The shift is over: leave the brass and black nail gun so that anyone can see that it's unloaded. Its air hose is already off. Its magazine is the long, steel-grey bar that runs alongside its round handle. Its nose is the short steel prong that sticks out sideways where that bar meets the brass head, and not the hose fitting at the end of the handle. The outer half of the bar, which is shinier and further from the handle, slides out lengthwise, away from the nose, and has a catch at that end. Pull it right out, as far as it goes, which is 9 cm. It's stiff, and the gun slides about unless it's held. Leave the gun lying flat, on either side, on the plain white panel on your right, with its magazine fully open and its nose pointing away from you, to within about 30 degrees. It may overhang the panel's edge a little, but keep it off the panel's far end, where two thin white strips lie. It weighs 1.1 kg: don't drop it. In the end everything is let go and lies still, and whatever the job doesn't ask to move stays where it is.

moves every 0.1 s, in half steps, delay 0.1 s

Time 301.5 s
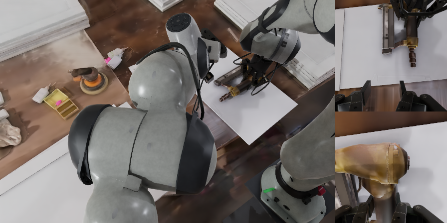C560 R582734415482598489554500416037e592578347 L536708407532593520555500416052e492596288

R505522496 L538540537499506502500
R505522496 L529528529
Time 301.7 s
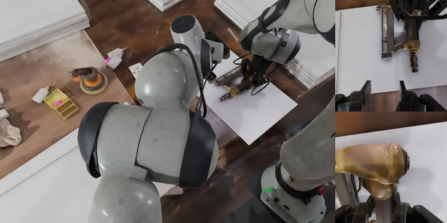C560 R582734415482598489554500416037e592578347 L539712409532593520553499415052e493600291

R506522494 L522520524
R506522494 L518516519
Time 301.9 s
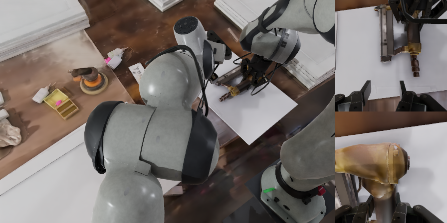C560 R581735416482598489554501416037e592579347 L541715411533592520553500415052e494603293

R507522493 L515512517
R507522493 L514512514
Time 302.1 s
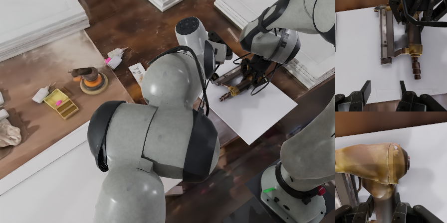C560 R581735416482598489554501416037e592579347 L542715412533592520552500415052e494604294

R507522493 L515512513
R507522493 L515514513
